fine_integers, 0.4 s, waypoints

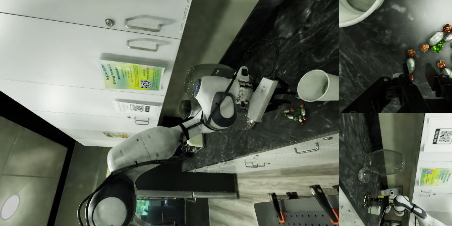R 500 -206 49, -1 -1 -100, -48 88 -1, 31. Camera 131 -597 552, 54 83 -13, 0 -16 -99
49960,-20593,4904,7762,-30325,156,3132

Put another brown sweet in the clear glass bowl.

50543,-20862,1005,7804,-30381,19,3170
